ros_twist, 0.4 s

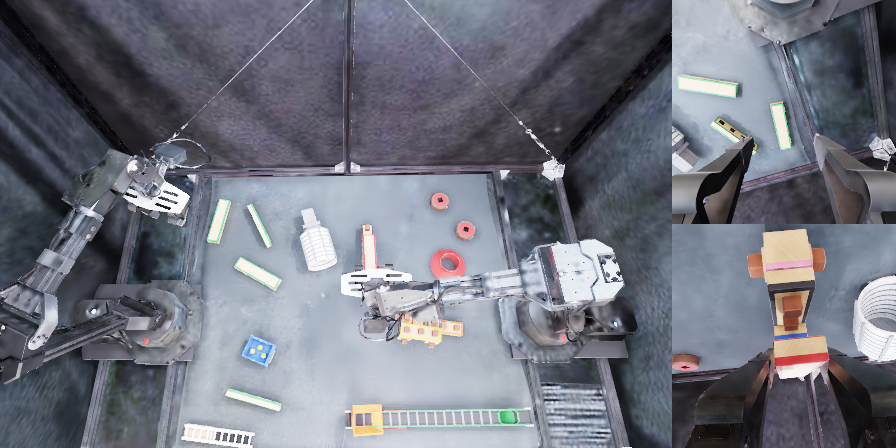R 103 -48 104, 52 5 -85, -2 100 5, 30. L 185 400 236, 0 1 -100, 34 94 1, 55. Camera -188 18 1056, 40 2 -92, 0 -100 -2

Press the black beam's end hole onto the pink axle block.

right_twist: {linear: {x: 0.000, y: 0.000, z: -0.028}, angular: {x: 0.00, y: 0.00, z: 0.00}}
right_gripper: {position: 0.000}
left_twist: {linear: {x: 0.000, y: 0.000, z: 0.000}, angular: {x: 0.00, y: 0.00, z: 0.00}}
left_gripper: {position: 0.056}
